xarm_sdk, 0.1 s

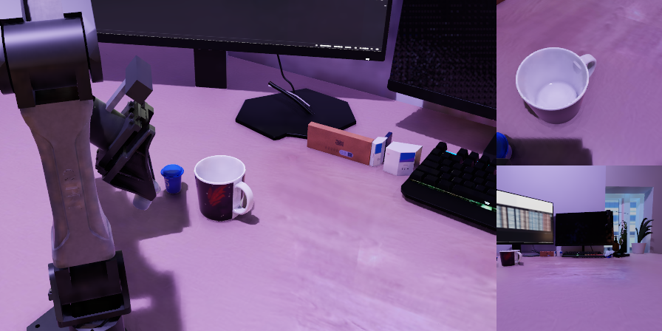R 218 113 78, 49 -57 -66, -73 -69 5, 34. Camera -336 -441 611, 70 47 -54, 56 -83 0
arm.set_servo_cartesian([217.7, 113.0, 78.2, 175.8, -48.8, -43.5])
arm.set_gripper_position(394)

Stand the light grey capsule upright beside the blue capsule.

arm.set_servo_cartesian([273.0, 173.0, 90.2, 181.7, -64.9, -42.0])
arm.set_gripper_position(270)
